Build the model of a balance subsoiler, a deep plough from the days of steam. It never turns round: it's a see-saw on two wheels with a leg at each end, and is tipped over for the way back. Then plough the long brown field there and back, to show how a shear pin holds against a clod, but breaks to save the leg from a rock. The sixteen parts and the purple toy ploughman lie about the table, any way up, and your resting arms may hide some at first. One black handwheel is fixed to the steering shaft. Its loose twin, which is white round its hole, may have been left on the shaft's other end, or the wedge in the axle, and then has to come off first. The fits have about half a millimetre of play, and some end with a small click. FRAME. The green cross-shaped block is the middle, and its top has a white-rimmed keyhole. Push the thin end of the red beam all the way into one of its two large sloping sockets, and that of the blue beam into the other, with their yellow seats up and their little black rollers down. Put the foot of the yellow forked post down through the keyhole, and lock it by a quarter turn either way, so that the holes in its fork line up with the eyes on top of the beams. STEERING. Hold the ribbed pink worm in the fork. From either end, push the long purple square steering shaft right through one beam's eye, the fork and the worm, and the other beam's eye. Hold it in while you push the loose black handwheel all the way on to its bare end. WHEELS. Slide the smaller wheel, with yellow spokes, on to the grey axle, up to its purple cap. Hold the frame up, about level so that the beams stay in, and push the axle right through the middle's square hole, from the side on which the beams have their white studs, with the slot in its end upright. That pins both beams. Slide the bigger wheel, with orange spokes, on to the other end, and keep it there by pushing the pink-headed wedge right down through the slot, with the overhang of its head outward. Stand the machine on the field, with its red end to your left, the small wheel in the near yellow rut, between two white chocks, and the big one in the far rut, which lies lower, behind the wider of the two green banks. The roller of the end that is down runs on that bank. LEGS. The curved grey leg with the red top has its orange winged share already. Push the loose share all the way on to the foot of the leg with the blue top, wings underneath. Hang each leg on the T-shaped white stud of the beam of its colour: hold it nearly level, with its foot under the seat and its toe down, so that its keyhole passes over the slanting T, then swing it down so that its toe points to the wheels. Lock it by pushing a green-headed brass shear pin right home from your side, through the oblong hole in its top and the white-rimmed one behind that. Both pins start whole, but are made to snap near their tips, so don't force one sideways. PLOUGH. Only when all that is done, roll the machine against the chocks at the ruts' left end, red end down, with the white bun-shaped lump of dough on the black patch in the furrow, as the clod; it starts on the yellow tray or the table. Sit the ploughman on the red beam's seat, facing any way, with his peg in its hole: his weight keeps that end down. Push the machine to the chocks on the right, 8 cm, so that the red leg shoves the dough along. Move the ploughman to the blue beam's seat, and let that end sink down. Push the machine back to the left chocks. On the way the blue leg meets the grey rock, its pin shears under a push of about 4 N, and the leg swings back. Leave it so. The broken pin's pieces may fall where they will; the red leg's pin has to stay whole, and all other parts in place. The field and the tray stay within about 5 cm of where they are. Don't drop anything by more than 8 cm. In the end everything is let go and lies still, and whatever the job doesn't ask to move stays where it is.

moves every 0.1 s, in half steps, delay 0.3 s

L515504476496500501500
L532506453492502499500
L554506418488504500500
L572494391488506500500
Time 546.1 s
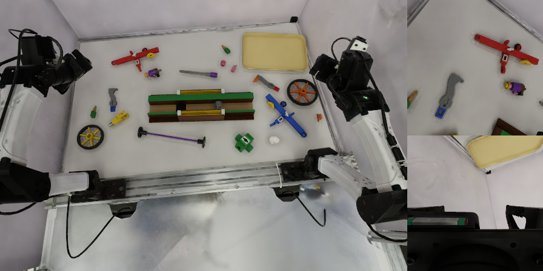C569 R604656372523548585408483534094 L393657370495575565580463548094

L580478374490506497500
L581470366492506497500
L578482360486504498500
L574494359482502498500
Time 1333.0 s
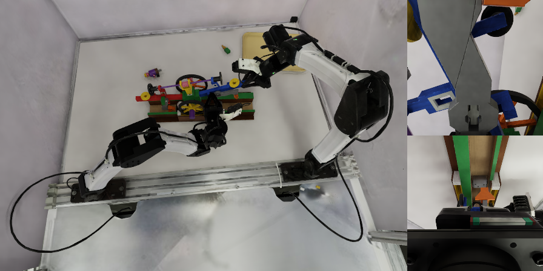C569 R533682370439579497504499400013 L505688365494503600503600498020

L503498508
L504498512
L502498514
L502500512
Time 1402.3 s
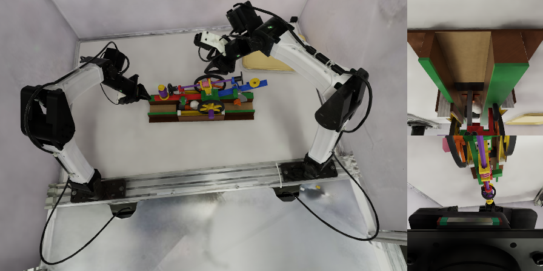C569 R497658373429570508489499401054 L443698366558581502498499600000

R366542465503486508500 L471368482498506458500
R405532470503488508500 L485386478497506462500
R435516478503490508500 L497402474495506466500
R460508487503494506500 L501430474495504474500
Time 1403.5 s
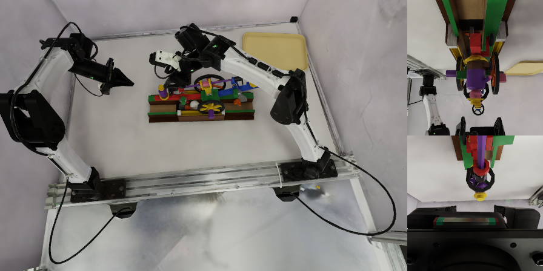C569 R463671369425566499502501400057 L435672365578562502499498600000

R490506489 L496482497
R496502497 L499488496
L501492496
L502494498
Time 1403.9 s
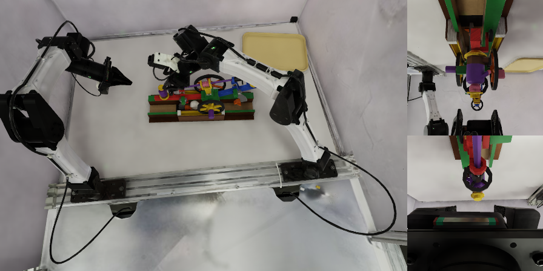C569 R461672368425566498503501400057 L434670365580560502498499600000

L500494500
L500496500
R502498502
hold
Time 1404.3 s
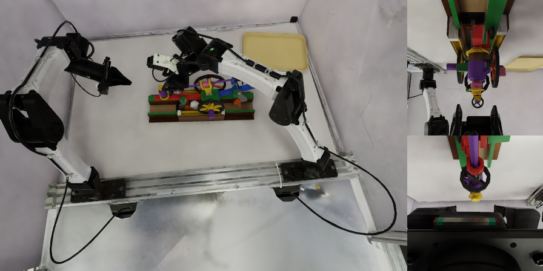C569 R461673367425567497504501400057 L434669365580559502498499600000

hold
hold
hold
R492494503500500502500
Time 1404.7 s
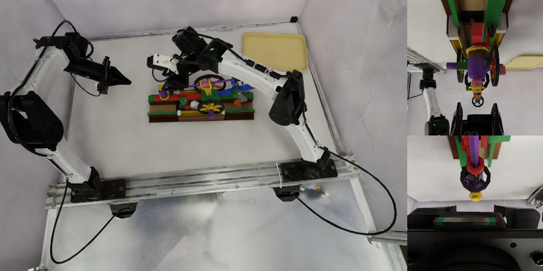C569 R461673367425566498504501400057 L434669365580559502498498600000

R484490504503500506500
R480504505503500504500
R482518500500500500500
R484526498
R485522496500500498500
R485516494
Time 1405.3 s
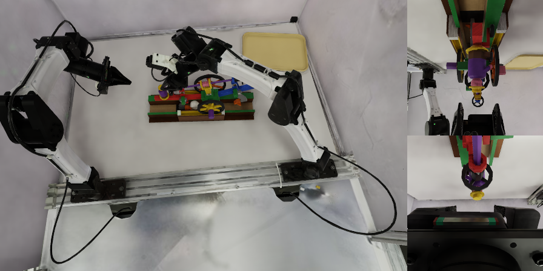C569 R460673368425566498504501400057 L434669365580559502498498600000

R485514492
R483518492
R487518492
R487522490
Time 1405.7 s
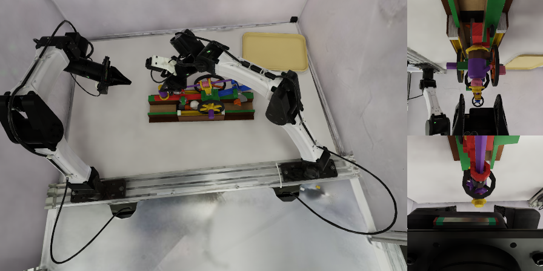C569 R458676369425566498504500400057 L434669365580559502498498600000

R488524489
R490526489
R492526489
R494522489
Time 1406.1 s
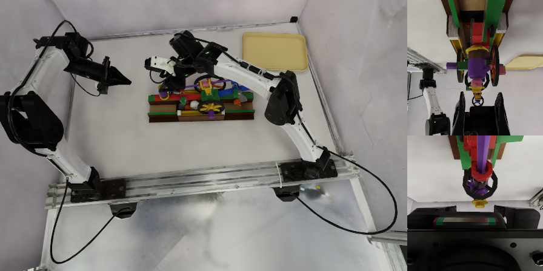C569 R457677369424565498504501400057 L434669365580559502498498600000

R495518491
R495516491
R495518491
R497516492
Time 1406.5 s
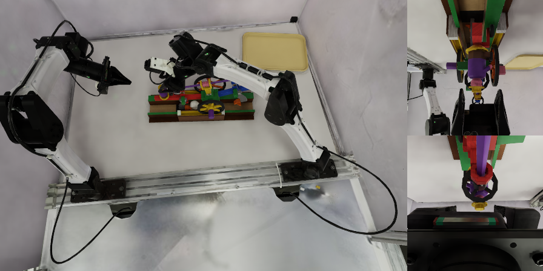C569 R457678369424565498504501400057 L434669365580559502498498600000

R499514494
R502508500
R503502504
R501496506
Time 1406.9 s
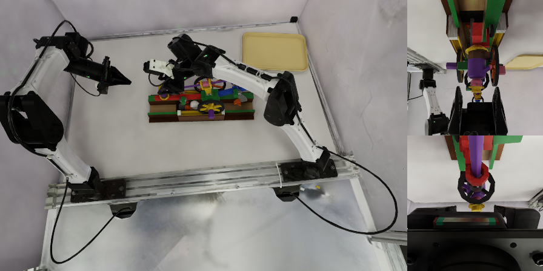C569 R456680367425566497505500400057 L434669365580559502498498600000

R501496504
R500496502
R500496502
R500496502
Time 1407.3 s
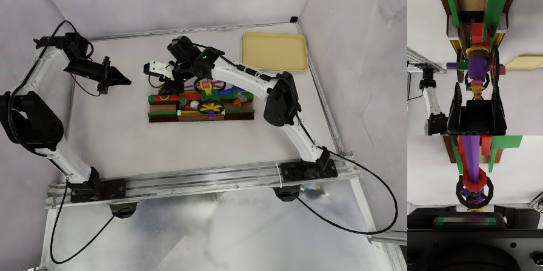C569 R456681367425567497504501400057 L434669365580559502498498600000

R500496502
R500496502
R500496502
R500496502
R500496502
R500496502
R500496502
R500496502
R500496502
R500496502
R500496502
R503482504500500502492
R505468507503498504492
R503476506500500502484
R504490499500500500484
R503512494497498496484
R505524493495500495484
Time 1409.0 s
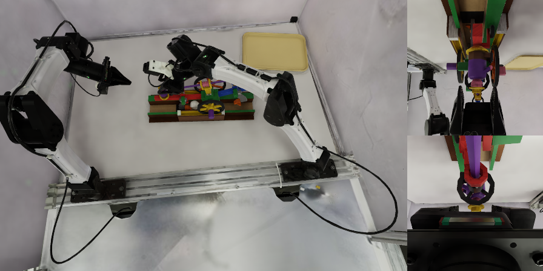C569 R456679367424565498504502400048 L434669365580560502498498600000

R505526495495500495484
R506526497495500495484
R506524497497500494486
R506524497497500494489
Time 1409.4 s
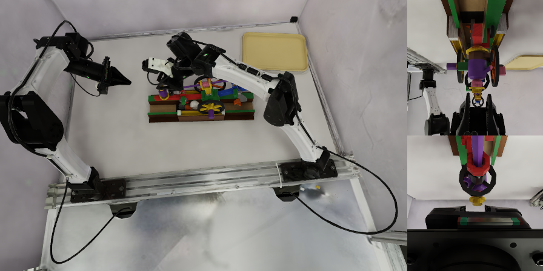C569 R455677368424565499504502400025 L434669365580560502498498600000

R508526499497502492491
R508526499497502492495
R508528501497502492500
R510526499497502492500
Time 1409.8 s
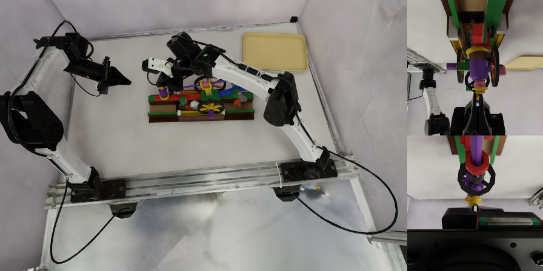C569 R455677367423564498505502400002 L434669365580560502498498600000

R510526499497502490500
R512526498497502490500
R514524498496504488500
R514524500496504488500
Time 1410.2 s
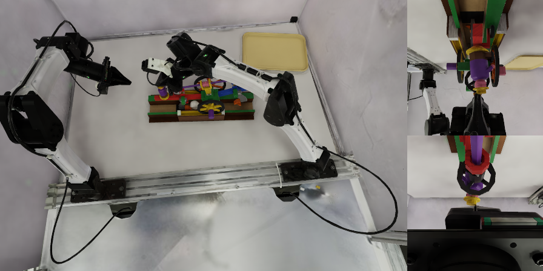C569 R454677367422563497505502400000 L434669365580560502498498600000

R515494504500500498504
R517464510503496506500
R538460499504498499500
R554456485503498494500
R591458460506502481514 L500500500498500500520
R617456442506504471513 L500500500498500500520
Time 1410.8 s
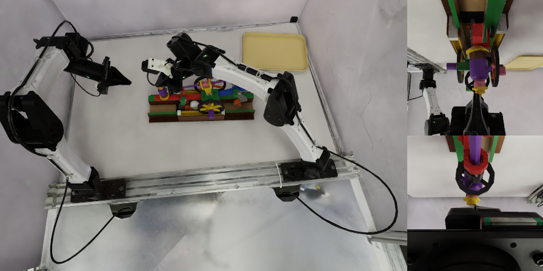C569 R454677366422562496506501400000 L434669365580560502498498600000

R640460419507504461527 L500500500500500500536
R648458414509504458516 L500500502500500500521
R652464417511502460527 L513502504503502508528
R657474422513502460516 L527504504506502513515
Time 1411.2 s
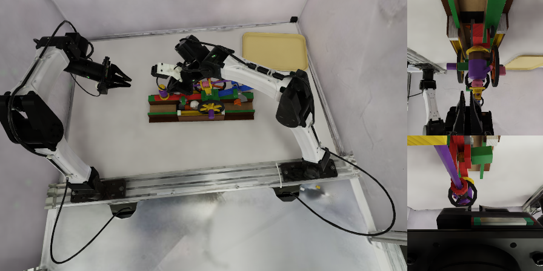C569 R471678360434575497502498400017 L434669365580560502498498600026

R663488438513500460525 L543514508505504522510
R665498452513498460515 L558522510504504528500
R664506460509494460510 L566522511504504532500
R665514468507492461500 L567522517505502534500
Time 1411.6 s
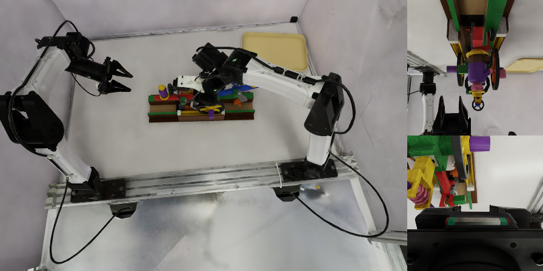C569 R496678349454589501498500400048 L436670365578563501500498600053

R665518470505490463500 L561518518503502536500
R665520470505490463500 L557520519501500536500
R639516467504488469500 L541522519500498528500
R613514467502488473500 L526520517499498522500
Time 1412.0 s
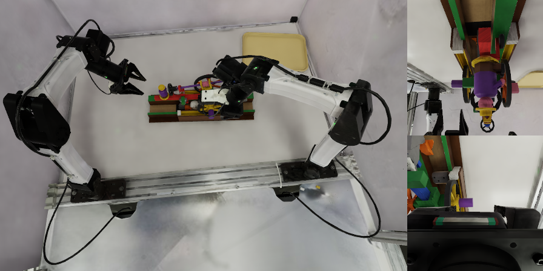C569 R518683342472596501499501400058 L446673363569573497506498600054

R583506473502488482500 L512512517498496514500
R566504479500490486500 L508506515499496510500
R541492486501492492500 L507506507499498508500
R521484493502492498500 L506506503497498506500
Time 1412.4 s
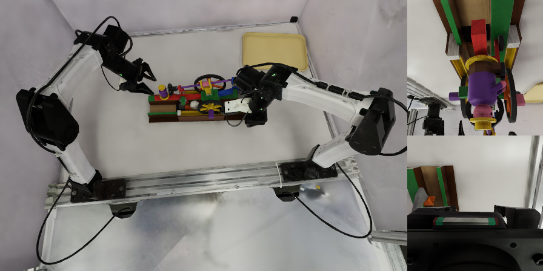C569 R540689338490600501501501400058 L453676365559581497509498600054

R506482497502494502500 L504504503
R502482498503494504500 L504502503
R502482498501494504500 L503502504
R502482498501496506500 L504502501
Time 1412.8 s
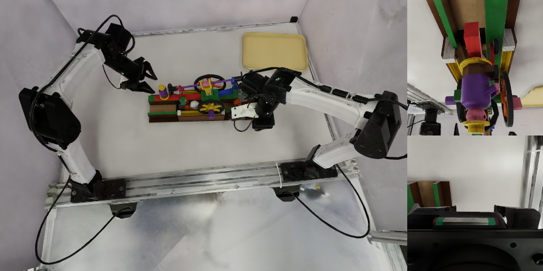C569 R546690336497600500503500400058 L454676366557582498508497600054

R500482498501496504500 L504502501
R498486500 L504502499
R496492501
R494494503
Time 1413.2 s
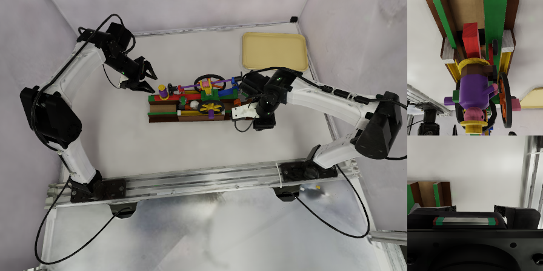C569 R547690335497600500504501400058 L454676367556583497508498600054

R492494503
R493494505
R494496503
hold
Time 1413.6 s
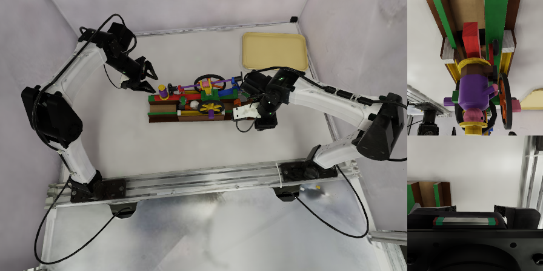C569 R547689335496600500506501400058 L454676367556583497507499600054

hold
hold
hold
hold
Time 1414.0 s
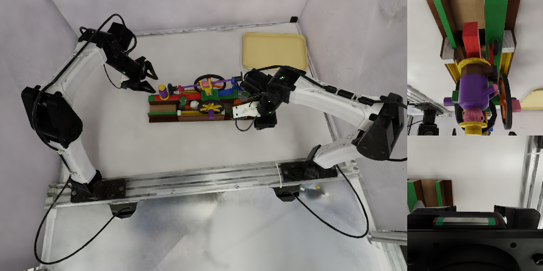C569 R547688336495600501506501400058 L454676367556583497507499600054

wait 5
L508516499
L514532498502500498500
L514532496
L518540496
L519528504
L519528506
L515524504502498498500
L513522504
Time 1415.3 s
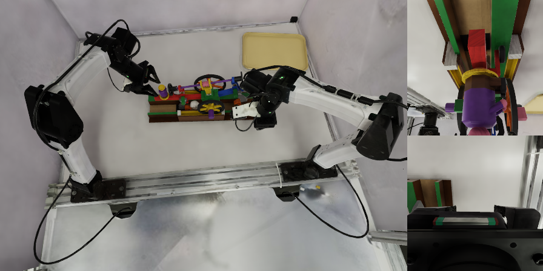C569 R547688336495600501506501400058 L456682365555583496508500600054

L510522503
L512526500
L510528499
L510518501
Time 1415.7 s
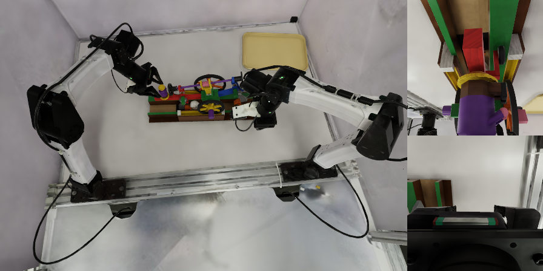C569 R547688336495600501506501400058 L458683366556583497508499600054

L510510503502498500500
L508508503
L506508503
L503510504
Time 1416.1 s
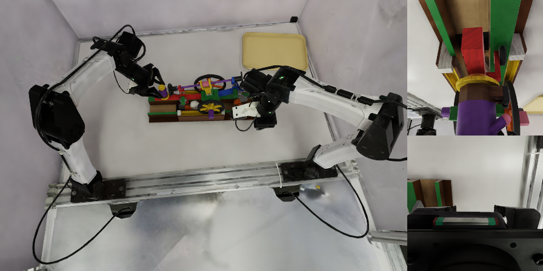C569 R547688336495600501506501400058 L459684366556583497508499600054

L501510504
L501510504
L500510502
L500508498
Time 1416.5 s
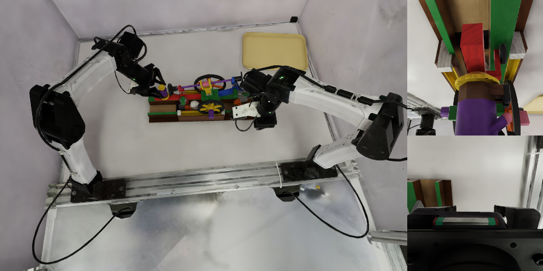C569 R547688336495600501506501400058 L460684366556583497507498600054

L500504498
hold
hold
hold
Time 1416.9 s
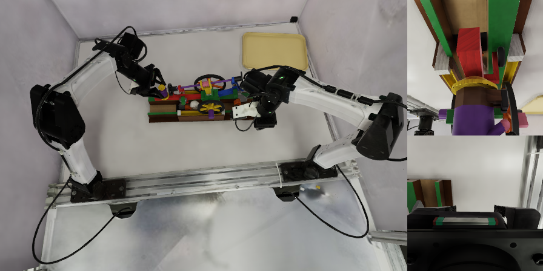C569 R547688336495600501506501400058 L460686366556583498507498600054

hold
L498482502502500498495
L499468504503500496495
L498474502504500497490
L498480502502500498490
L500486500500500500490
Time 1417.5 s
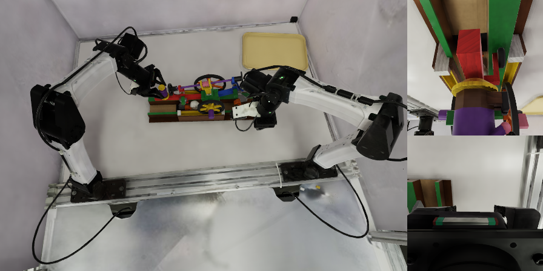C569 R547688336495600501506501400058 L460686366556583498507498600050

L500494498500500500490
L499496496498500500491
L499496496498500500490
L499496496498500500490
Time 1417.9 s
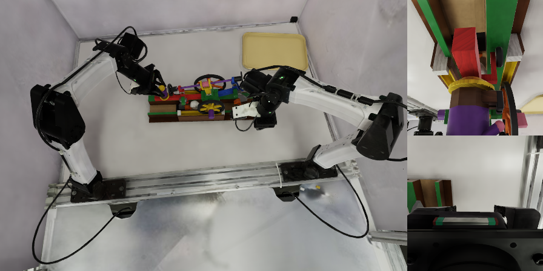C569 R547688336495600501506501400058 L460686366556583499507497600037

L497496496498500500490
L497498496498500502490
L497498496498500502495
L497498496498500502495
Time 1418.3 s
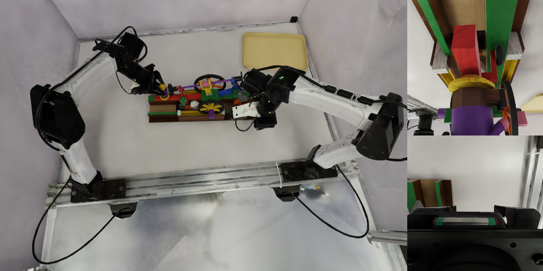C569 R547688336495600501506501400058 L461685366557582498507497600030

L497498496498500502495
L498498498498500502505
hold
hold
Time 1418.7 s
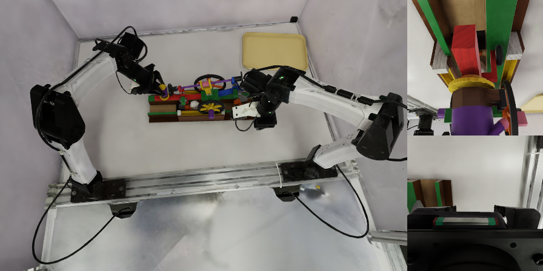C569 R547688336495600501506501400058 L461685366557582498507497600030

hold
hold
hold
hold
hold
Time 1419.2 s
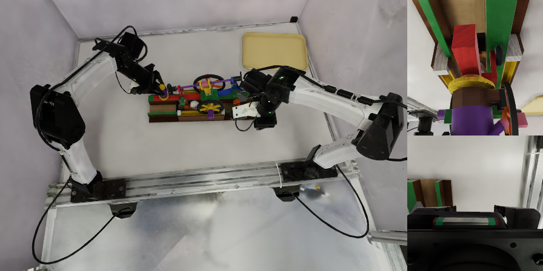C569 R547688336495600501506501400058 L460685366555583498507497600030

L502498502
L501486504501500496500
L501474504503502494500
L501466504503502494500
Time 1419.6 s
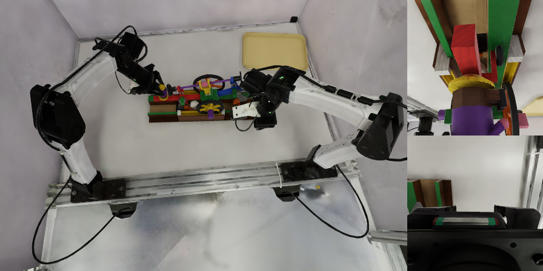C569 R547688336495600501506501400058 L460685366555583498507498600030

L501462504505502493500
L501456506507502491500
L499452506507502491500
L501460504505502493500
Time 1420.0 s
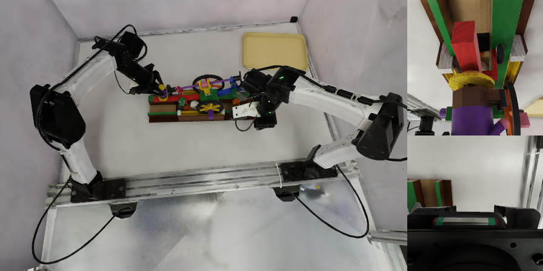C569 R547688336495600501506501400058 L460684365555584497507500600030

L504468501503502496500
L502478502
L502484502
L501486506505500495500
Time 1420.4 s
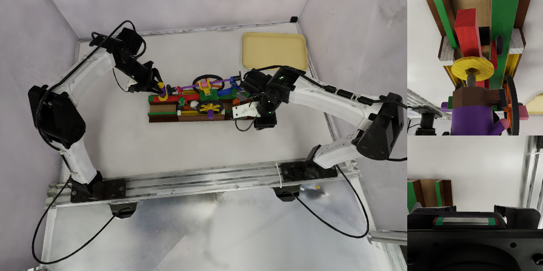C569 R547688336495600501506501400058 L460680365555584497507500600030

L503486510505500495500
L503486510507500495500
L503486510507500495500
L503488508505500495500
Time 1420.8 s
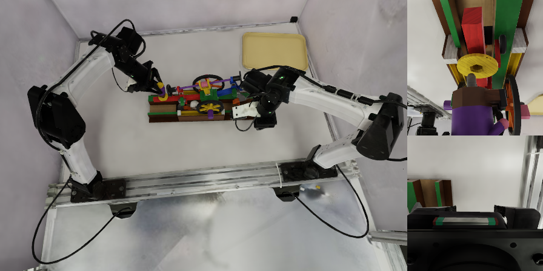C569 R547688336495600501506501400058 L459680365554584495507501600030

L505488507505500495500
L505488505505500495500
L505490505505500495500
L504490503
L502490500
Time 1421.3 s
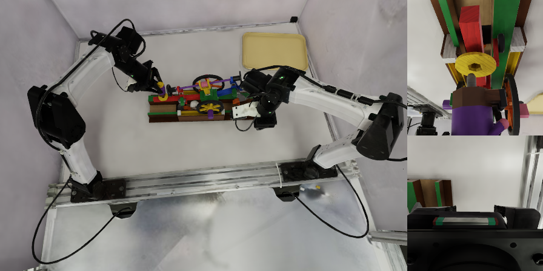C569 R547688336495600501506501400058 L460680365554584496507500600030

L500492498
L499492496
L497494496
L497494496
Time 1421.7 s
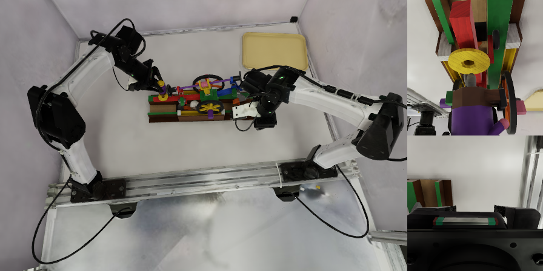C569 R547688336495600501506501400058 L460679366556583497507498600030

L497496496
hold
L498504498
L498506498
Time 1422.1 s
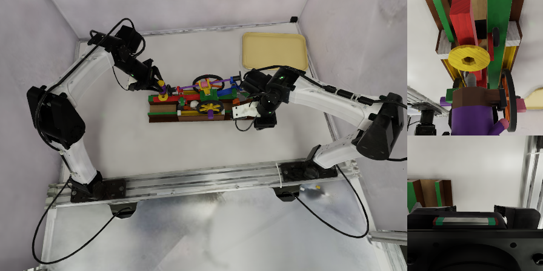C569 R547688336495600501506501400058 L460678366556583498507498600030

L498508498
L498508498
L483506482498504502500
L469502468501508504500
L462482443521530503500
L462460426542550500500
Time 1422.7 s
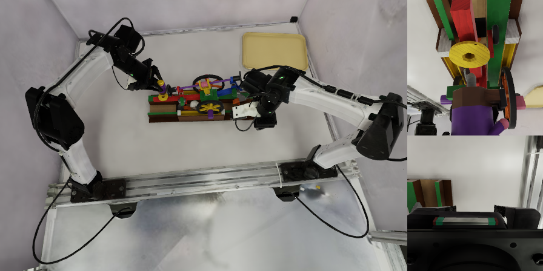C569 R547688336495600501506501400058 L460678365556583498507497600030

L482460410564576499500
L499470405579590502500
L520496411589600502500
L535518417594604506500
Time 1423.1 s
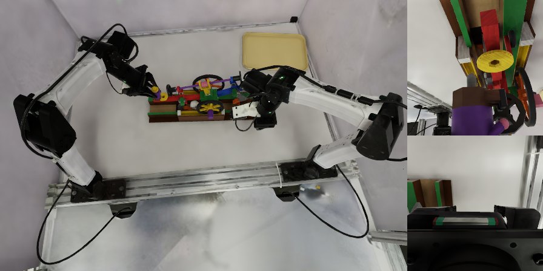C569 R547688336495600501506501400058 L455676357556583498519489598030

L544534436598604505500
L548538455602602505500
L562544478607600502500
L572546492611600501500
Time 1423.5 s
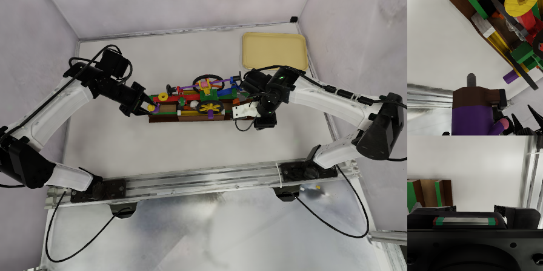C569 R547688336495600501506501400058 L456674338559581502557457570030

L587558504611598499500
L601564513613596499500
L613562515616594495500
L621562514618592492500
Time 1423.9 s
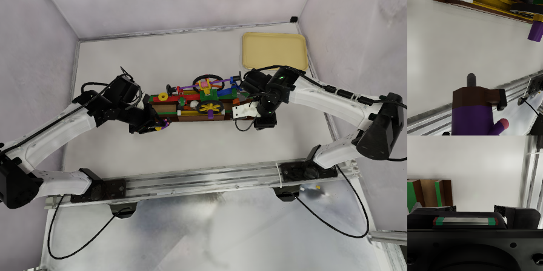C569 R547688336495600501506501400058 L463682327561579504578439513030

L625560512622588490500
L626554507623586486500
L629552515623580482500
L630552523618574478500
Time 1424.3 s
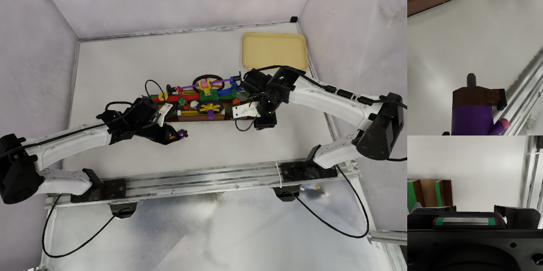C569 R547688336495600501506501400058 L476695321565576507568446450030

L617536543604556476500
L604518555589540474500
L578500552567524475500
L560492544551512475500
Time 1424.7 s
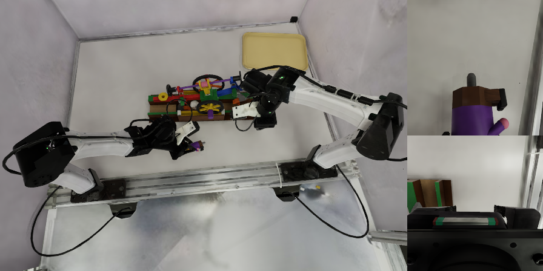C569 R547688336495600501506501400058 L490710317571570509535476410030

L547484534536504479500
L538480527528500482500
L529482522520498487500
L525486519517496490500
